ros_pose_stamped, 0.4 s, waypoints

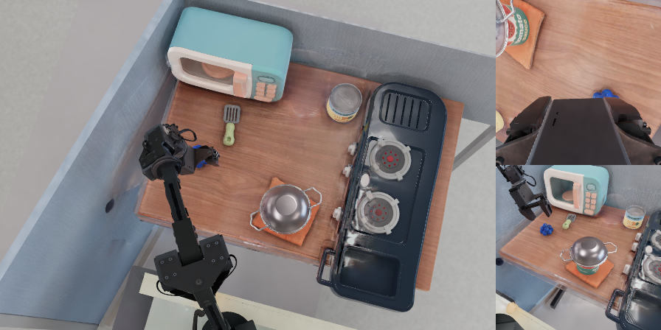R 296 141 104, 9 -36 -93, -25 89 -37, 55. Camera 7 -35 1281, 25 7 -96, 28 -96 0
pose: {position: {x: 0.2955, y: 0.1410, z: 0.1045}, orientation: {x: -0.134, y: 0.973, z: -0.188, w: 0.019}}
gripper: {position: 0.0549}

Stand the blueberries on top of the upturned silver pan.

pose: {position: {x: 0.3203, y: 0.1525, z: 0.0798}, orientation: {x: 0.015, y: 0.998, z: -0.056, w: 0.005}}
gripper: {position: 0.0555}
